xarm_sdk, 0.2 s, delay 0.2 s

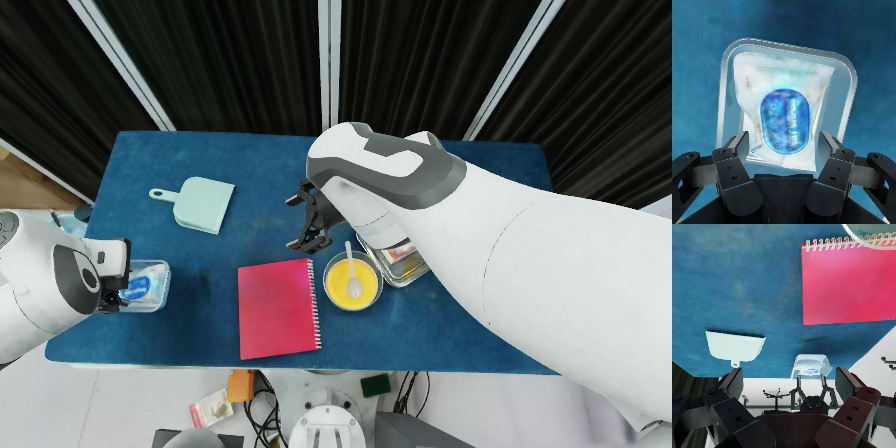R 457 104 176, -9 69 -72, -99 -13 0, 85. L 331 462 53, 1 -1 -100, -98 -22 -1, 63. Camera 192 13 832, 38 0 -92, 8 -100 3
right.set_servo_cartesian([457.3, 104.2, 175.7, 179.7, 44.3, -82.7])
right.set_gripper_position(848)
left.set_servo_cartesian([330.9, 462.1, 52.7, -179.6, -0.7, -77.4])
left.set_gripper_position(633)

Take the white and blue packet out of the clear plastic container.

right.set_servo_cartesian([457.0, 104.3, 175.7, 179.7, 44.3, -82.7])
right.set_gripper_position(850)
left.set_servo_cartesian([336.0, 464.5, 34.1, -179.9, 0.0, -77.9])
left.set_gripper_position(433)
